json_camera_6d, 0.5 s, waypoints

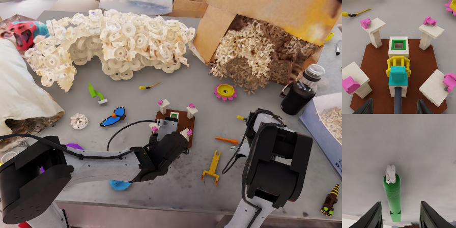R 337 203 765, 40 76 51, 63 -63 45, 38. L -8 76 762, 14 -37 92, 99 14 -10, 42. Camera 761, 0 -61 -80
{"right": {"position": [0.337, 0.203, 0.765], "rotation": [-0.669, -0.143, 0.730, 0.628, -0.634, 0.452], "gripper": 0.038}, "left": {"position": [-0.008, 0.076, 0.762], "rotation": [0.091, -0.919, -0.383, 0.986, 0.138, -0.098], "gripper": 0.042}}

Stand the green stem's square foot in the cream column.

{"right": {"position": [0.340, 0.216, 0.768], "rotation": [-0.665, -0.136, 0.734, 0.635, -0.620, 0.460], "gripper": 0.038}, "left": {"position": [-0.008, 0.076, 0.762], "rotation": [0.092, -0.920, -0.382, 0.986, 0.139, -0.097], "gripper": 0.042}}
